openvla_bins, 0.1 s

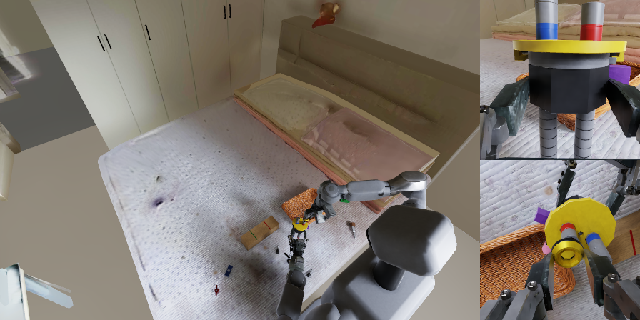R 379 332 1435, -19 59 79, -93 14 -33, 31. L 348 404 1487, 20 -72 66, 98 17 -10, 64. Camera 1495, 0 -69 -73

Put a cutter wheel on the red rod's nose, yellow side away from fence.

127 129 128 128 128 128 34 128 128 128 128 128 128 129
